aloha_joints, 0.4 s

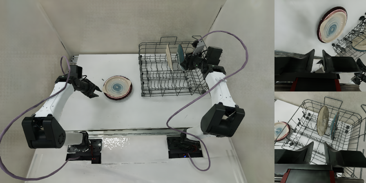R joints -13 86 77 -21 -31 -17, 437 -326 266, 84 34 -43, 38 -93 0, 40. L joints -1 80 64 -52 14 -55, 293 230 153, 36 -25 -90, 69 -57 44, 31. Camera -116 0 857, 51 -3 -86, -3 -100 1
[-0.019, 1.388, 1.120, -0.910, 0.249, -0.956, 0.37, -0.229, 1.505, 1.347, -0.370, -0.546, -0.297, 0.49]

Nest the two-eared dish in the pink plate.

[-0.020, 1.400, 1.084, -0.957, 0.230, -0.954, 0.37, -0.229, 1.505, 1.347, -0.370, -0.546, -0.297, 0.50]
